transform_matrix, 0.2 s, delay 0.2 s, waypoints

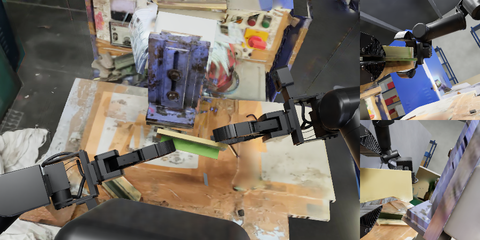R 440 -62 209, -31 93 -17, 44 -1 -90, 80. L 410 30 193, 46 -88 14, 44 9 -89, 6. Camera -6 -10 841, 60 3 -80, 15 -99 7
right matrix: 0.841 0.441 -0.314 0.440 0.356 -0.014 0.934 -0.062 0.407 -0.898 -0.169 0.209; gripper: 0.080
left matrix: -0.769 0.440 0.463 0.410 -0.476 0.089 -0.875 0.030 -0.427 -0.893 0.141 0.193; gripper: 0.006

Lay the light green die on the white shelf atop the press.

right matrix: 0.845 0.434 -0.313 0.445 0.355 -0.017 0.935 -0.080 0.401 -0.901 -0.169 0.207; gripper: 0.081
left matrix: -0.765 0.444 0.466 0.411 -0.479 0.090 -0.873 0.030 -0.430 -0.891 0.144 0.196; gripper: 0.000
